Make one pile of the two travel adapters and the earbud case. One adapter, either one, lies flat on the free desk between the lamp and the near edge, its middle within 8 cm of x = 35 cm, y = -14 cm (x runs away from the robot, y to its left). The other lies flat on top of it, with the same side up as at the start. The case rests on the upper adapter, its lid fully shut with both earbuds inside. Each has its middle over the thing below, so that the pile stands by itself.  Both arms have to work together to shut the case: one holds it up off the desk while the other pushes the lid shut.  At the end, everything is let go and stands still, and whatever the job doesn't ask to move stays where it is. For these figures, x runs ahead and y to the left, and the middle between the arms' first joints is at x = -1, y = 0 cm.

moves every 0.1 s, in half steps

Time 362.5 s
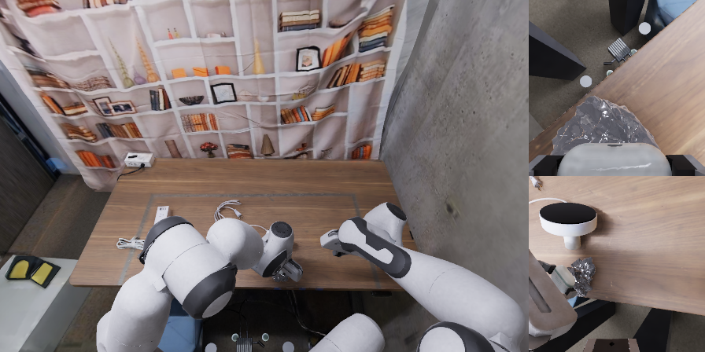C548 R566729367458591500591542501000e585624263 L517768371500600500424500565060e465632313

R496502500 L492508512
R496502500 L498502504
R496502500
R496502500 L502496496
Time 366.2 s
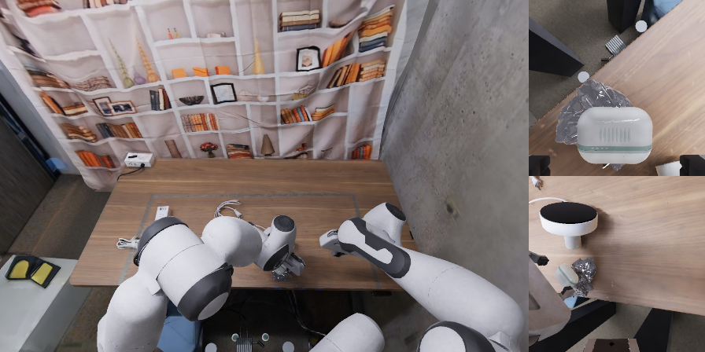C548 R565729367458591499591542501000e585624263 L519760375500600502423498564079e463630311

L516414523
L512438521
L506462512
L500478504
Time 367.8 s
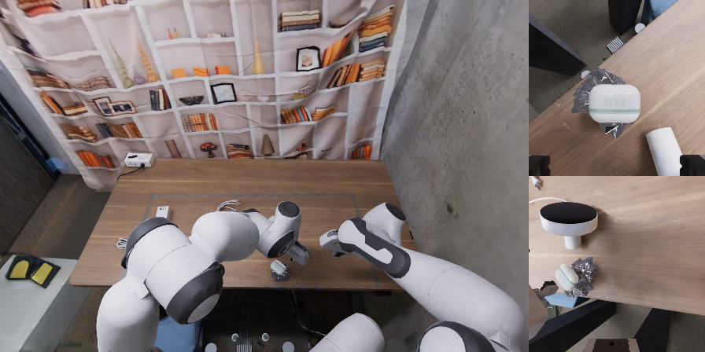C548 R565729367458591499591542501000e585624263 L521749378499600500423499564079e459627308

L496504498
L498502499
hold
hold
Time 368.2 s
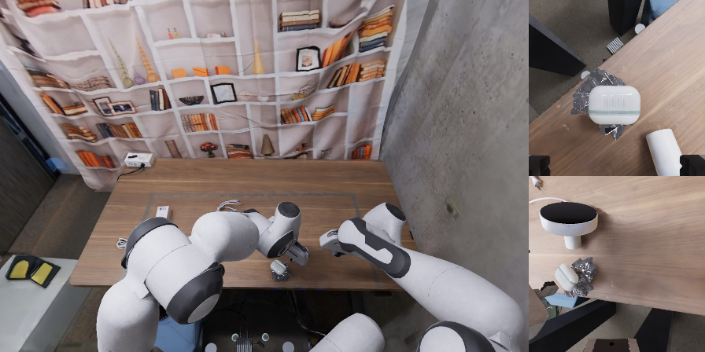C548 R565729367458591499591542501000e585624263 L521750378499600500423499564079e459627308

hold
hold
hold
hold
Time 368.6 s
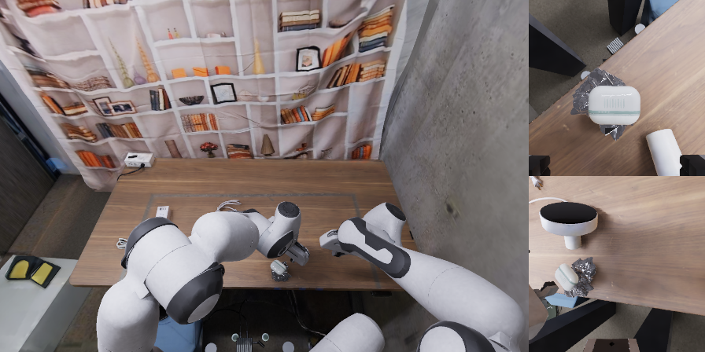C548 R565729367458591499591542501000e585624263 L521750378499600500423499564079e459627308

done
